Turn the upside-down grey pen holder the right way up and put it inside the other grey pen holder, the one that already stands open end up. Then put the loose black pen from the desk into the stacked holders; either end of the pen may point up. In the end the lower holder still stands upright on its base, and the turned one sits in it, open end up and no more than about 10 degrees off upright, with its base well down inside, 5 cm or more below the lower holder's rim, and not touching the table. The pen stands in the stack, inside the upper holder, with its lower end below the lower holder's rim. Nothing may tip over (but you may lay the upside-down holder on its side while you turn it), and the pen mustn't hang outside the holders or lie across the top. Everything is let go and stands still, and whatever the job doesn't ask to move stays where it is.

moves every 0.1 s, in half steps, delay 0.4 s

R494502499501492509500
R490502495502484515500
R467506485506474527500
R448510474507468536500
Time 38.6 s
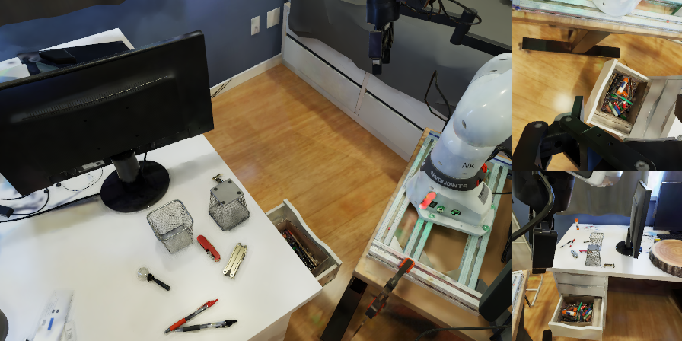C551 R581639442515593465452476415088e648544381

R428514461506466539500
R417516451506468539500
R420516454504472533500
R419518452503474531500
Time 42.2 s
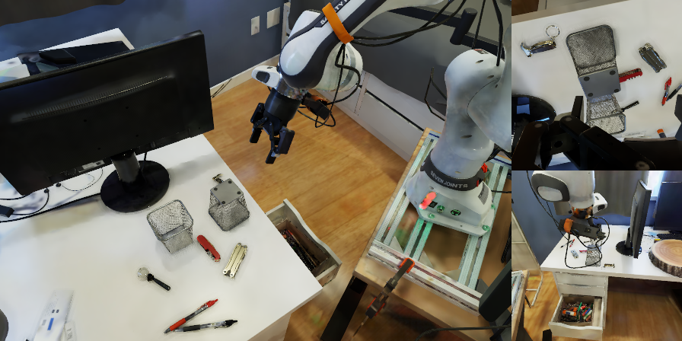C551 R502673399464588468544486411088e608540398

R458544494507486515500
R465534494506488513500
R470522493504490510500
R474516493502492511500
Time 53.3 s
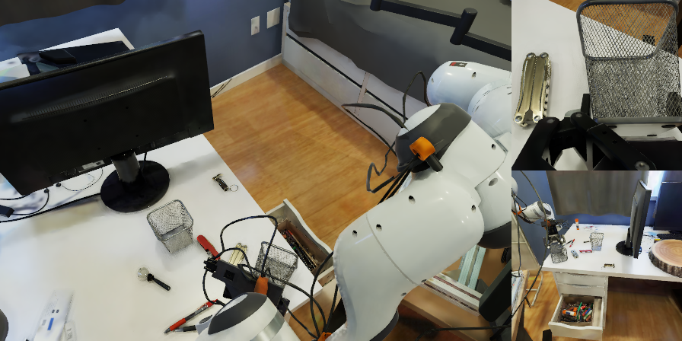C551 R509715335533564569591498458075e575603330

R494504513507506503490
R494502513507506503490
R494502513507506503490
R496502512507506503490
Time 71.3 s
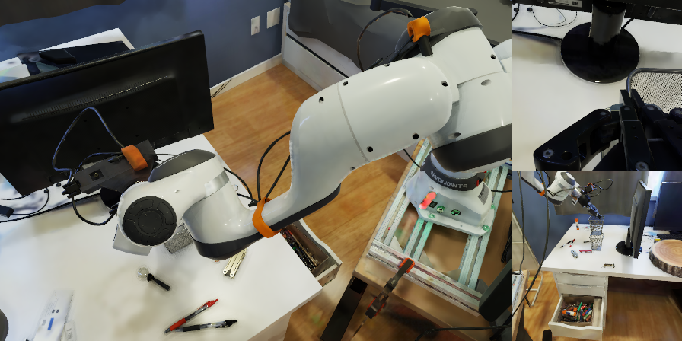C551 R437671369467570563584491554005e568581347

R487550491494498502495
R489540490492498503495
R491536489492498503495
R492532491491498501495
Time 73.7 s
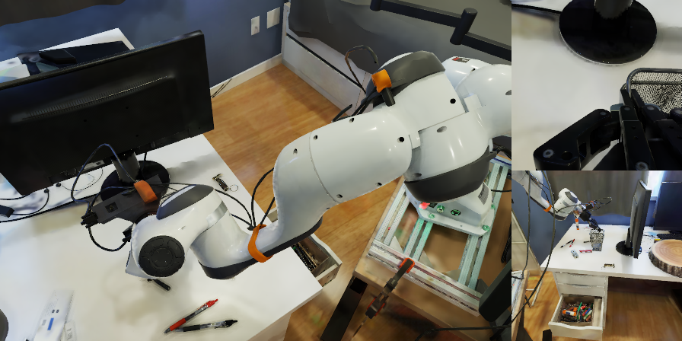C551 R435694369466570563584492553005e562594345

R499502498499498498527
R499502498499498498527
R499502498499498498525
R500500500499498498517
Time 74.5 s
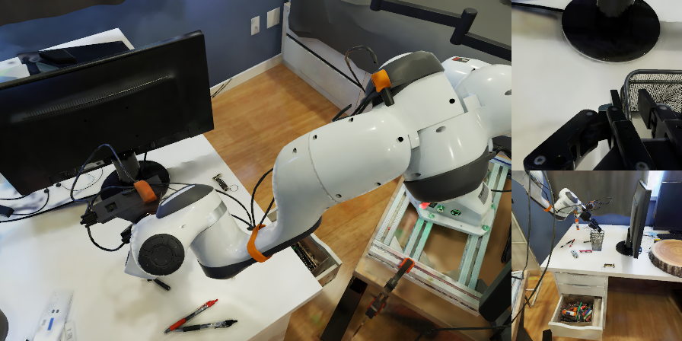C551 R435694368466570562584494554028e562594345

R584436456498464489500
R598448456499464487500
R606460458499464487500
R611468458499462487500
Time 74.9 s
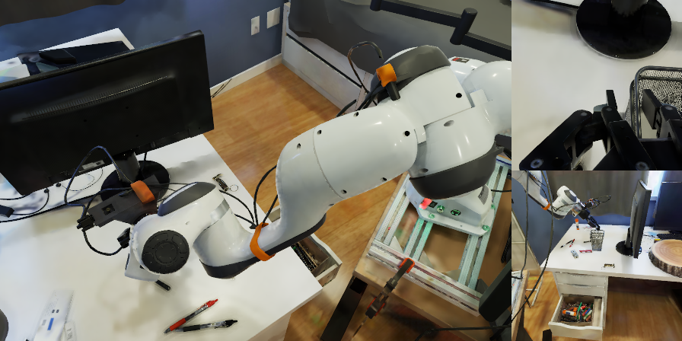C551 R434691363460572557579495561032e564591345

R593476474498472489500
R594484473498472489500e556420528
R595486470498470489500
R601490461498468489500
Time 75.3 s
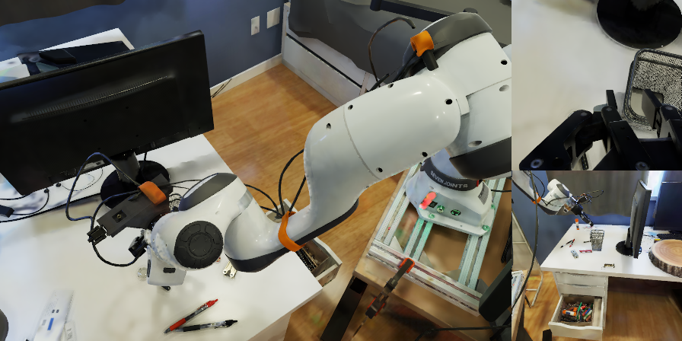C551 R442684354453574548567494574032e572579344

R591492468498474489500
R595496463498474489500
R596500460496470490500
R601506457496466490500
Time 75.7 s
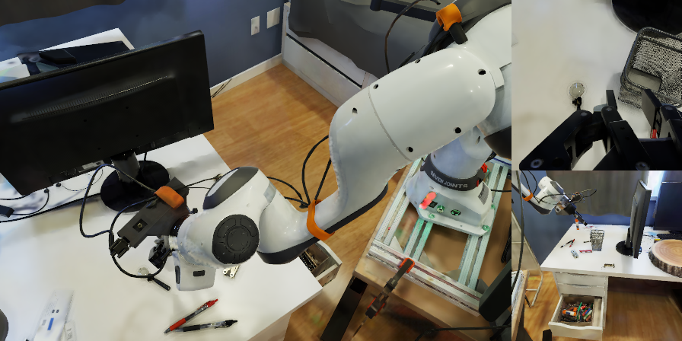C551 R450682348450576541557493582032e578571345

R587504473499472491500
R587510473499472491500
R589516469499470491500
R595522463498466489500
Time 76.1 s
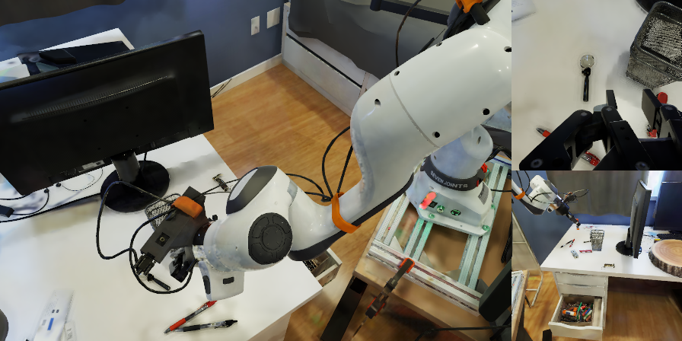C551 R461682338447579531544494590032e584565347

R581518474499472491500
R578526477499472491500
R576532475499468491500
R579542471499464491500
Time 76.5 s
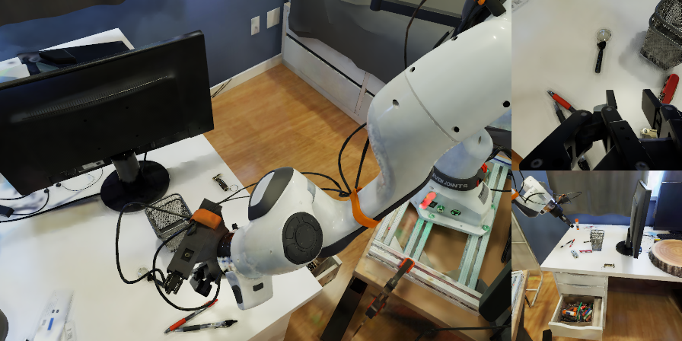C551 R470685331445581522531495595032e588562348

R575556473499460491500
R564564478500462493500
R550560489501468494500
R536560496504472495500e492540462
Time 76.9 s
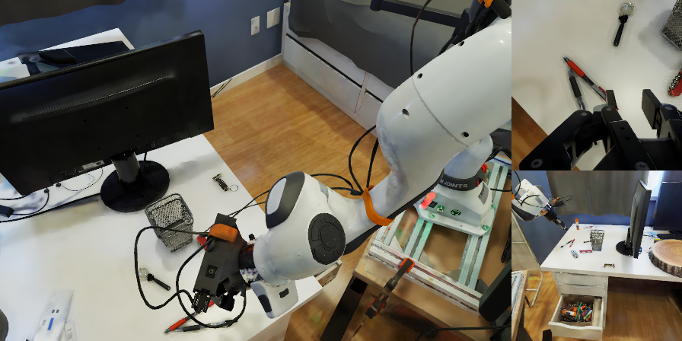C551 R479690324446583512517497598032e590561347

R526552500504474495500e491540463
R518544503502478496500
R511538502501482497500
R504526507502486499500
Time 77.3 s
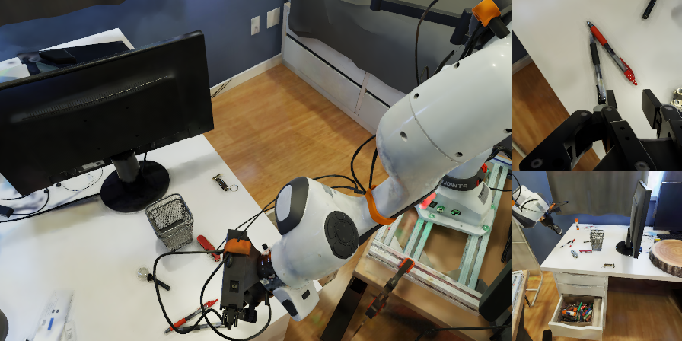C551 R487698318448585501501500600032e590564344

R503522508503488501500
R501520509504488500500
R503520508504488500500
R503520508503488498500
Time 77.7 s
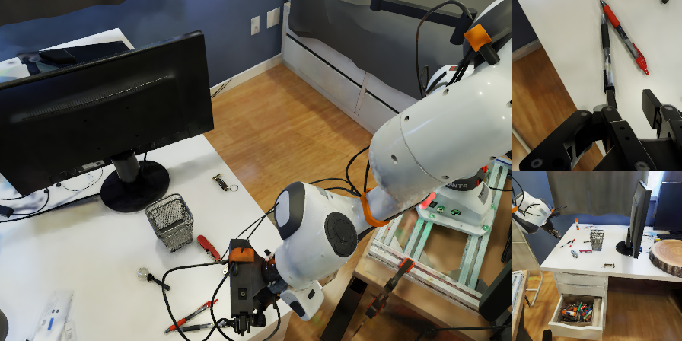C551 R490704317449586496493500600032e588569340

R503522508502488499500
R504518510502488499500e493522485
R504514510503490498500
R504508510504492500500
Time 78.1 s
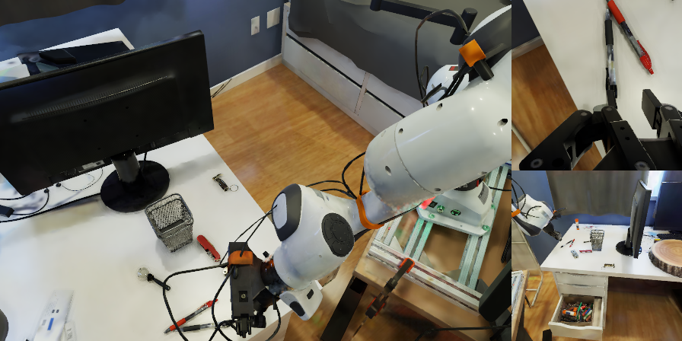C551 R490707317450586494489501599032e587573338

R504504510504494500500e501506494
R505502508504494500500
R506502510503494498500
R506502510
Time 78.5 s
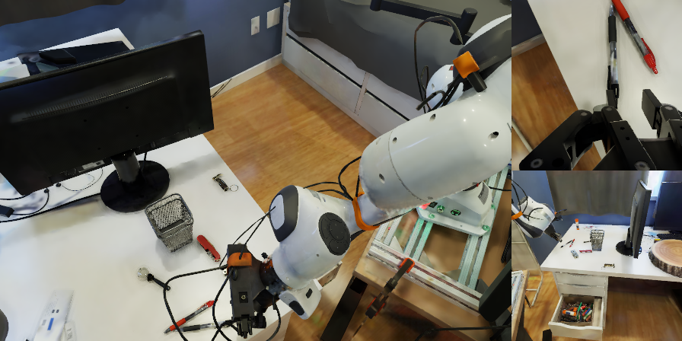C551 R490709317450586492486501599032e586575336

R506502510
R508502509
R510502508
R511502510
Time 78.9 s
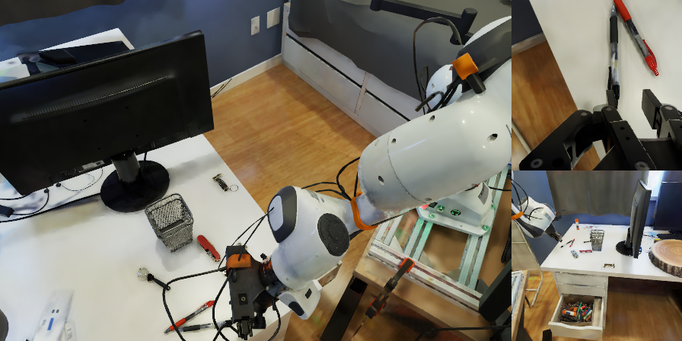C551 R489710317450586492484500599032e586575336

R511502510
R511502510
R511502510
R502508496502502499500e499504498
R492514484e491508501
R478532481
R471548485
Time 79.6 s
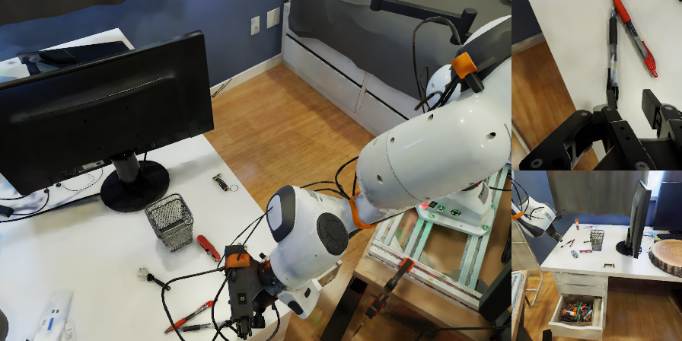C551 R489709317450586492483500599032e585575336

R472550494
R473552498
R476548496
R480542494
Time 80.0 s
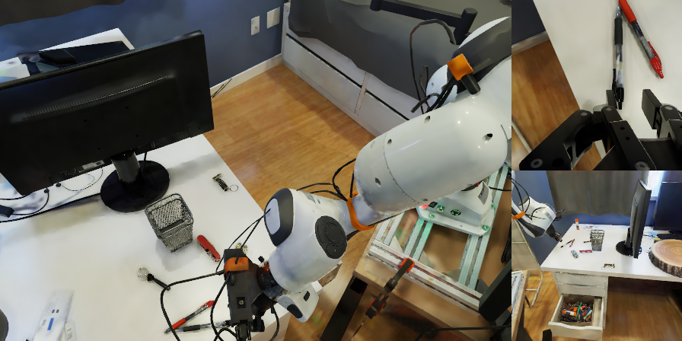C551 R489710315451587491483501599032e584576336

R481536493
R484530494
R486526493
R487524494
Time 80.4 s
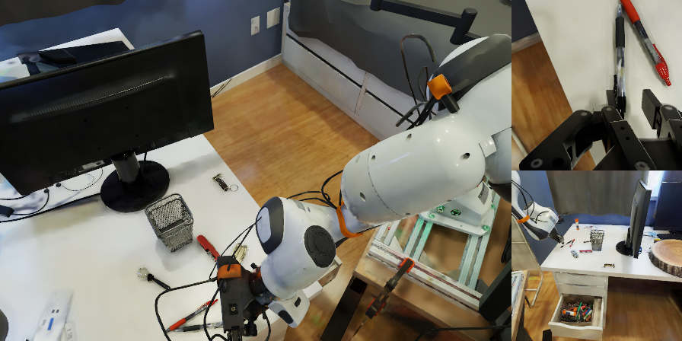C551 R485717315451587492483499599032e580582335

R488524493
R490522495
R492518495
R495514496
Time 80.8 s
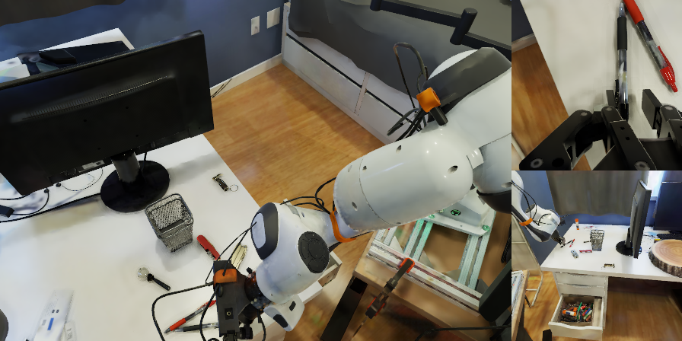C551 R483721315451587493483499599032e578586334

R497510495
R500508496
R500506496
R501506497
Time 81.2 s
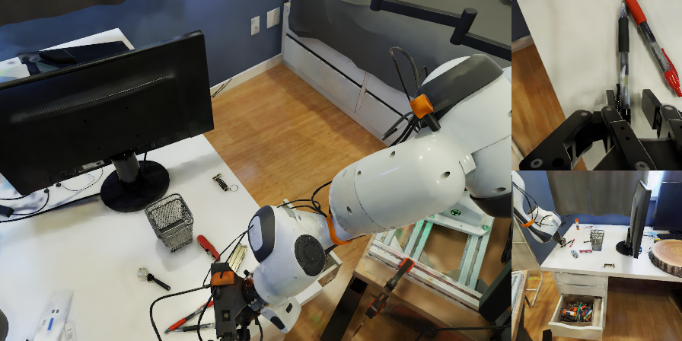C551 R481723314451587493483499599032e577588334

R501506497
R501506497
R501506497
R501506497
R502506499
R502506499
hold
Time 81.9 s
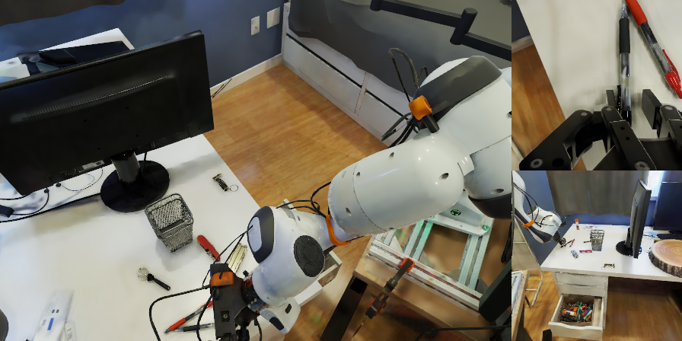C551 R481723314451587492483499599032e576588334

hold
hold
hold
R498500501500502500468
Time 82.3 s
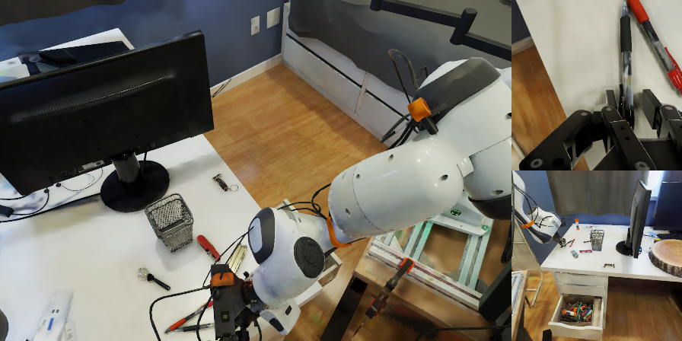C551 R481724314451587492484500599032e576589334

R498498501500502500468
R499498503500500500471
R499498503500500500480
R501498502500500500490
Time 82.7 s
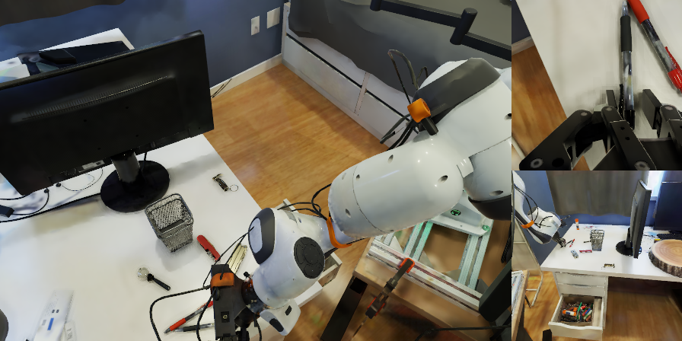C551 R481724314451587492485500599030e576589334

R501498502500500500490
R500476500496508498490
R499456498491518494490
R496434500484530489490
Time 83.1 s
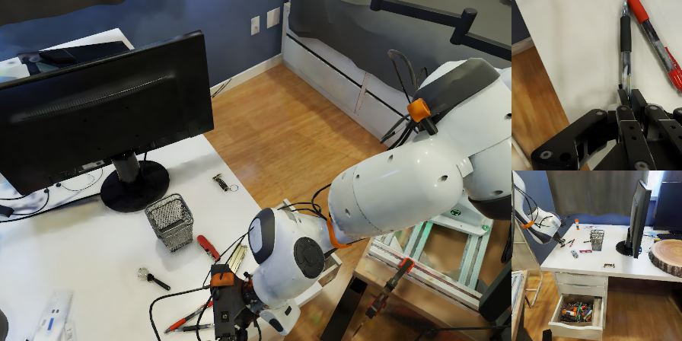C551 R481724314451587492485500599010e576589334

R495414503479538485490
R492398510475542483490
R493392519475542483490
R498394527474542481490
R505404535475542480490
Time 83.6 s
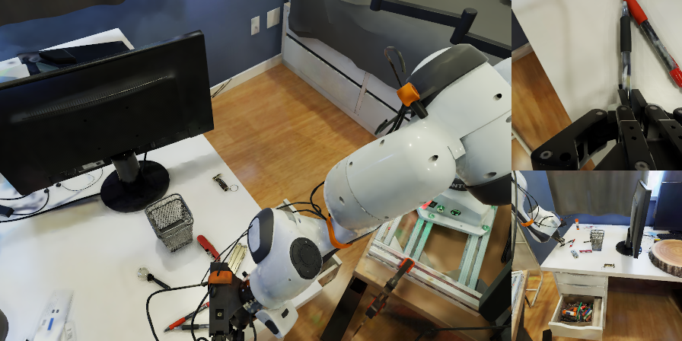C551 R480722313453588493495506600010e573584340

R510412538477540479490
R510418541480538480490
R507420545480536480490
R504420547480536480490
